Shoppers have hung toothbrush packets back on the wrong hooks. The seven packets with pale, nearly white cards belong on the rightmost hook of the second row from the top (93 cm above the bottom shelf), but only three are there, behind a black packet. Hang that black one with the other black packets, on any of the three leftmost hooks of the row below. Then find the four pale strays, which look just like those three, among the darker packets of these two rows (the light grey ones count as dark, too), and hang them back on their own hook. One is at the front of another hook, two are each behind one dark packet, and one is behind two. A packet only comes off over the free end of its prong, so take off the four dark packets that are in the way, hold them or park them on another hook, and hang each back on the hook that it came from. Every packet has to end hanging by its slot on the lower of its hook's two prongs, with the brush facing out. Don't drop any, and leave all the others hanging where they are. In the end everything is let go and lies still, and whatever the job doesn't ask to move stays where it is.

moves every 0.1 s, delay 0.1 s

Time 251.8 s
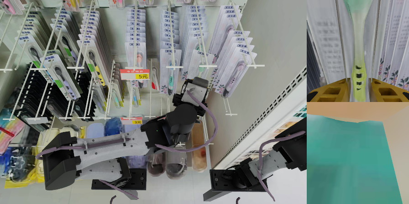C560 R647648359502556583600502496094 L531642351536501593593502464018

L499499499500500499514
L499499499500500500512
hold
hold
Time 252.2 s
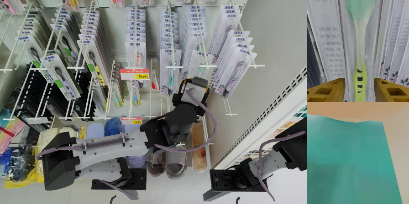C560 R647648359502556583600502496094 L531642351536501593593502464030

hold
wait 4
L495500494500496500500
L491500487500492500500
L490500474500492499500
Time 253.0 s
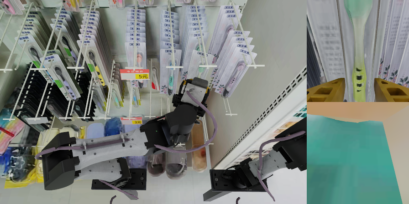C560 R647648359502556583600502496094 L531641348535501594594502465030

L490500466500492499500
L490502471500492500500
L496505474500499501500
L502506476500505502500
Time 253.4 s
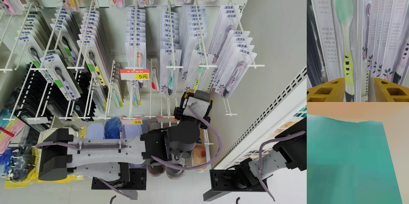C560 R647648359502556583600502496094 L531640338534499594594500466030

L506506477500509502500
L506508479500514503540
L506510481500517504540
L505509485500515503540
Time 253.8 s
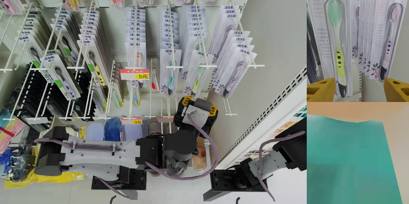C560 R647648359502556583600502496094 L531638331546499589589500454075

L507508486500517502525
L508511486500517503513
L508511485500518503500
L508511489500514503500
